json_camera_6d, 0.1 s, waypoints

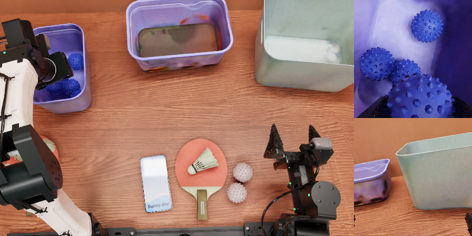R 285 32 746, -3 -93 38, 99 3 16, 93. L -329 -126 858, 1 -6 100, 93 -38 -4, 52. Camera 893, 0 -35 -94
{"right": {"position": [0.285, 0.032, 0.746], "rotation": [0.157, -0.377, -0.913, 0.987, 0.035, 0.156], "gripper": 0.093}, "left": {"position": [-0.329, -0.126, 0.858], "rotation": [-0.378, -0.924, -0.054, 0.926, -0.376, -0.036], "gripper": 0.052}}

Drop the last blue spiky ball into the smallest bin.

{"right": {"position": [0.285, 0.032, 0.746], "rotation": [0.157, -0.376, -0.913, 0.987, 0.034, 0.155], "gripper": 0.093}, "left": {"position": [-0.341, -0.120, 0.867], "rotation": [-0.417, -0.907, -0.053, 0.909, -0.417, -0.015], "gripper": 0.045}}
